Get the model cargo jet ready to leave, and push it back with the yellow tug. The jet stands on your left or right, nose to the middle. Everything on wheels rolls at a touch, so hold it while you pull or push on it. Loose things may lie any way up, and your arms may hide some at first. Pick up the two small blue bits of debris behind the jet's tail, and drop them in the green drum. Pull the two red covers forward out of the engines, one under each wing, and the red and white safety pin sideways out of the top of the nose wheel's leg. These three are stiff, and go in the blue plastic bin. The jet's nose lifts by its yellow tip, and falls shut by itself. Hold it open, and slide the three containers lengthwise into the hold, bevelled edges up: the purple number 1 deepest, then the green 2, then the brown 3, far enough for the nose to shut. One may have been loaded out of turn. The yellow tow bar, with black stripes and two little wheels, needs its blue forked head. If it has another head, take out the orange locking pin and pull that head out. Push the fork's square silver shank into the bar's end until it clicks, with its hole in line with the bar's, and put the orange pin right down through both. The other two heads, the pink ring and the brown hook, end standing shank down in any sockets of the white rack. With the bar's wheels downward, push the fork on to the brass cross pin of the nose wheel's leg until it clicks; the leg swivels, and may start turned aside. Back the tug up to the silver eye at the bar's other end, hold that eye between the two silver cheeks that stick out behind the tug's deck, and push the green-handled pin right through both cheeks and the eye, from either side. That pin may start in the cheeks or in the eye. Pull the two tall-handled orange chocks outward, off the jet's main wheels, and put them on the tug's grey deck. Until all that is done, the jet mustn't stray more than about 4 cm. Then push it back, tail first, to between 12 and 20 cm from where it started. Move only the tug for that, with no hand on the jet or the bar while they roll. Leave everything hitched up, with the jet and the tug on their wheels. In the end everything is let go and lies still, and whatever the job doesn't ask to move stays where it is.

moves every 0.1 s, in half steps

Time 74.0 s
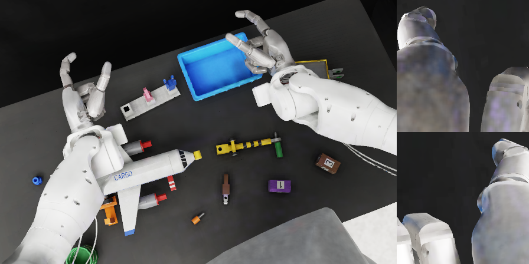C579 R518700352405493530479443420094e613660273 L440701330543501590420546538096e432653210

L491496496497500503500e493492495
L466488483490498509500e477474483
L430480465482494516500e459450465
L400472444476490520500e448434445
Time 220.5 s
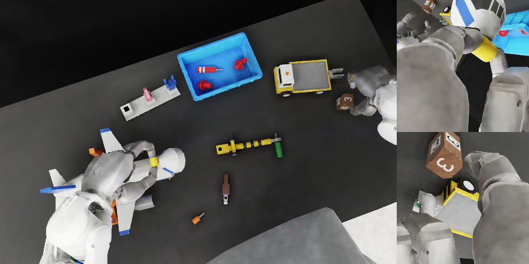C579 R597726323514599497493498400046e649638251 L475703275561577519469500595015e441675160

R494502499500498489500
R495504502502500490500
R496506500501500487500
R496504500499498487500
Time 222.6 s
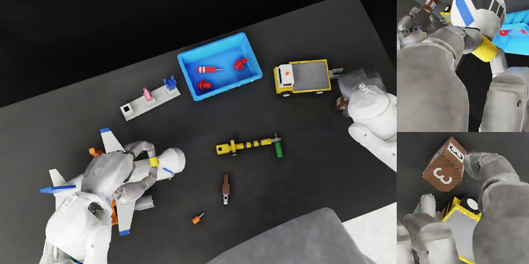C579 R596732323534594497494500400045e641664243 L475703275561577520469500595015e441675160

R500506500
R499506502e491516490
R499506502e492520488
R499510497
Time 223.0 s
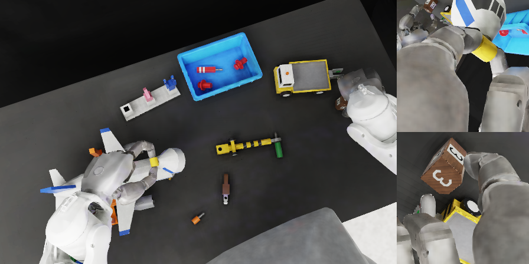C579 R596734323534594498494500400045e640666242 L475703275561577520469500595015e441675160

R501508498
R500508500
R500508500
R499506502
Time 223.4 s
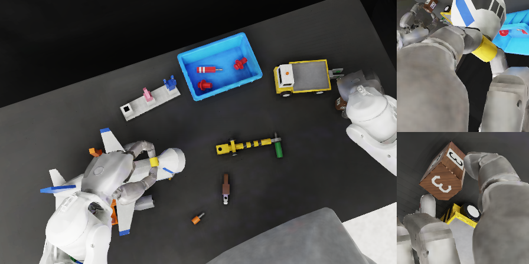C579 R596735323534594497494499400045e640667242 L475703275561577520469500595015e441675160

R499506502
R499506502
R499502502501500498460
R499500502503500499460
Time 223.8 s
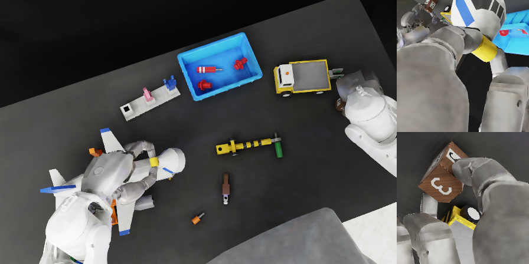C579 R596736323534594498494500400027e639667242 L475703275561577520469500595015e441675160

R500500500502500501476
R500500500500500500476
R500500500500500500476
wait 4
R478486501500498511490e502498501
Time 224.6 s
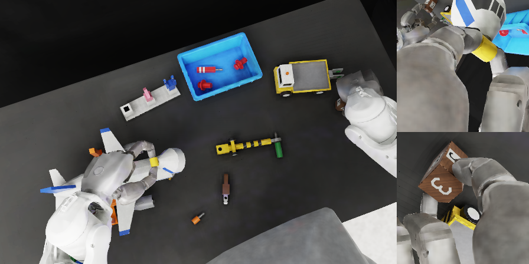C579 R595736323533595498494500400027e640667242 L475703275561577520469500595015e441675160

R426450499499492537490e508490497
R377406493500484561490e515484496
R357374482501476568490e517480496
R372370473503474560490e514482497
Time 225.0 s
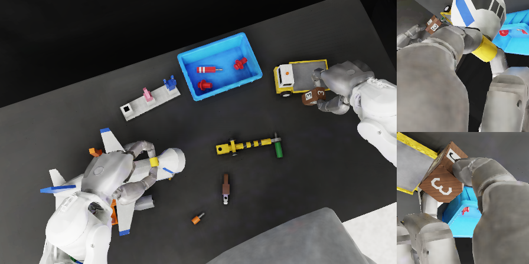C579 R569713320489599500508500400027e642664241 L475703275561577520469500595015e441675160

R421408477501482538490e509488499
R472466490501494513490e503496499
R496496498
hold
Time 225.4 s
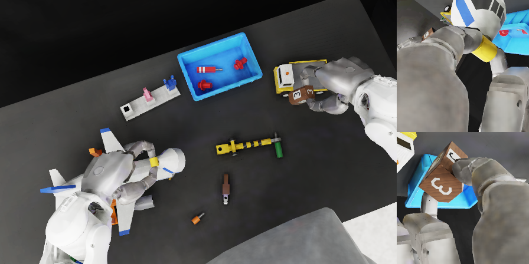C579 R562706318478597499513502401027e643663240 L475703275561577520469500595015e441675160

hold
hold
R485510494497498507490e494510498
R449540478489496526490e481534489
R403570456479494548490e461560479
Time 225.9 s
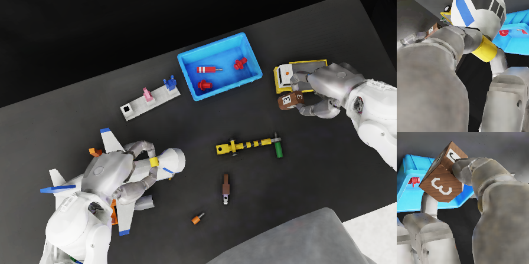C579 R554712315464593493515498401027e640668238 L475703275561577520469500595015e441675160

R365578433475492563490e444578469
R339572413477492573490e428584460
R331554401481494575490e415580455
R339532394485494570490e411570453
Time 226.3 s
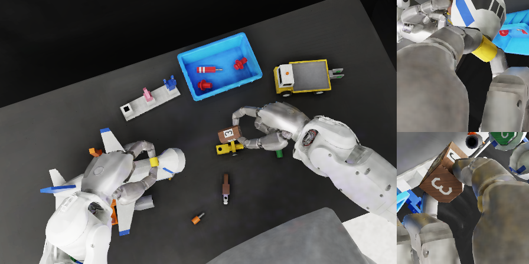C579 R520726295423559477524494403027e625684230 L475703275561577520469500595015e441675160

R358512400492496560490e416554457
R390500418494498543490e432536466
R435494448498500525490e457520479
R477496482500500511490e484506491
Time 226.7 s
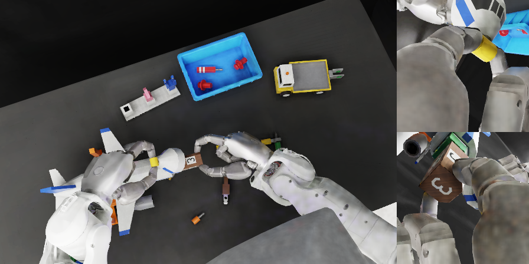C579 R501726281410535475526497404027e612691224 L475703275561577520469500595015e441675160

R495500496
hold
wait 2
R488502502498502499490
R479504504498506499490
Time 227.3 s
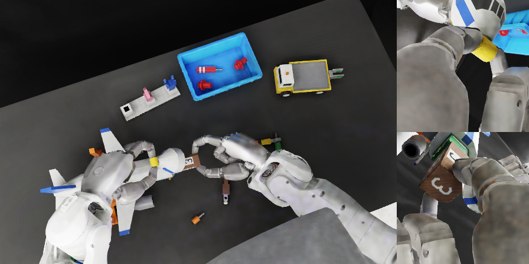C579 R499727281409534475525497403027e611692224 L475703275561577520469500595014e441675160

R478502499
R478500495
R482500497
R484500497
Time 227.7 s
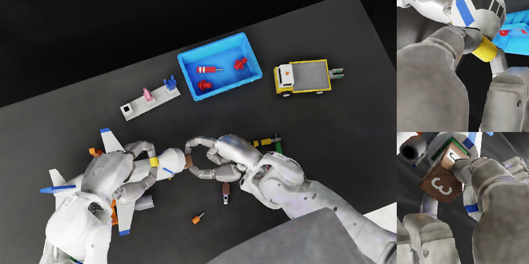C579 R495727280409534476524497403027e608693223 L475703275561577520469500595014e441675160

R485500496
R486500496
R488498497
R488498497
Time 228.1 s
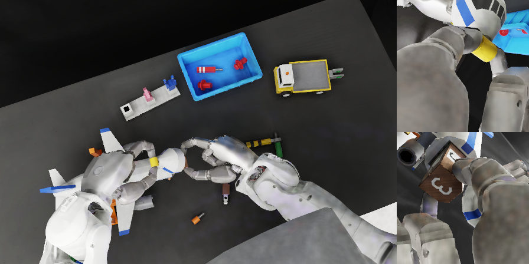C579 R492727279409534476524496403027e606694223 L475703275561577520469500595014e441675160

R488500497
R490500498
R492498499
R492498499
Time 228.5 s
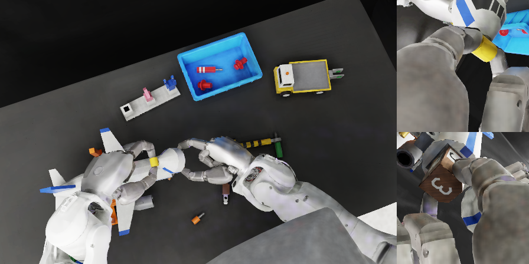C579 R490727279409534476524496403027e604694223 L475703275561577520469500595014e441675160

R492500499
R494500499
R494498499
R492498499
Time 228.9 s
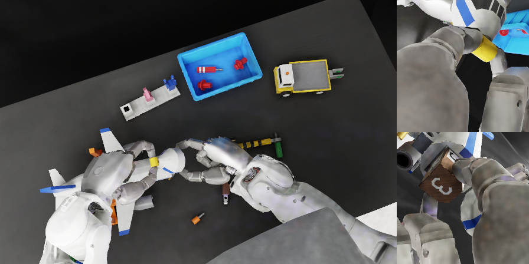C579 R489727278409534476524496403027e603694224 L475703275561577520469500595014e441675160

R492500499
R494500499
R494498499
R492498499
